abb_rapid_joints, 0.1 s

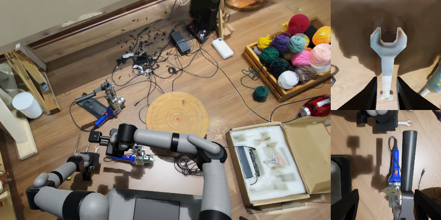R joints -69 1 -69 -98 56 69 -13, 338 198 349, 0 37 -93, 100 -3 -1, 59. L joints -28 58 -68 -72 -102 -13 -6, 369 370 19, 38 0 -93, 3 100 1, 21. Camera 61 -25 1324, 43 1 -90, 6 -100 1
T_ROB_R: MoveAbsJ [-68.6,1.2,-68.5,-97.8,55.9,69.3,-13.3], vmax, fine, tool0;
T_ROB_R: g_MoveTo 59.3;
T_ROB_L: MoveAbsJ [-28.1,58.0,-67.9,-72.1,-102.2,-12.5,-6.2], vmax, fine, tool0;
T_ROB_L: g_MoveTo 21.2;

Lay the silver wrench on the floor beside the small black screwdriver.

T_ROB_R: g_MoveTo 60.3;
T_ROB_L: g_MoveTo 45.8;
